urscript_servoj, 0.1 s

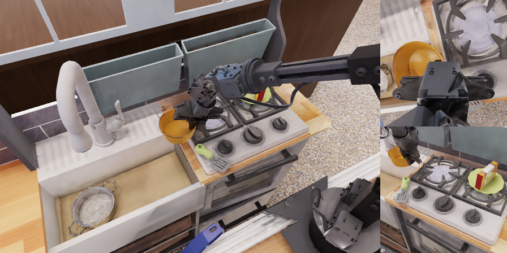R joints 22 5 30 0 36 39, 301 118 67, 29 10 -95, -28 -94 -18, 6. Camera 2 283 491, 54 -28 -79, -46 -89 0
servoj([0.3825, 0.0791, 0.5322, -0.0084, 0.6341, 0.6739])
rq_move(226)

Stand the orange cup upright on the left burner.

servoj([0.2681, 0.0879, 0.5177, 0.0833, 0.6359, 0.4388])
rq_move(255)
